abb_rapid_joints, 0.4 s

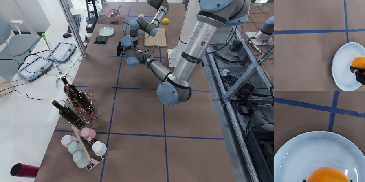R joints 30 -38 74 -86 109 58, 468 -15 41, 0 -1 -100, 17 -99 1, 66. L joints -45 -115 -93 -126 -132 -67, 482 185 146, -4 -43 -90, -9 -90 43, 87. Camera 383 1102 1001, 4 -56 -83, -100 -5 -1
T_ROB_R: MoveAbsJ [29.7,-38.3,74.2,-86.1,109.5,58.4], vmax, fine, tool0;
T_ROB_R: g_MoveTo 66.1;
T_ROB_L: MoveAbsJ [-44.8,-115.2,-93.3,-125.6,-132.5,-67.1], vmax, fine, tool0;
T_ROB_L: g_MoveTo 87.4;

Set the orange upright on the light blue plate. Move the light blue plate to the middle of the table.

T_ROB_R: MoveAbsJ [28.8,-37.2,73.1,-85.7,109.0,59.2], vmax, fine, tool0;
T_ROB_R: g_MoveTo 26.0;
T_ROB_L: g_MoveTo 87.6;
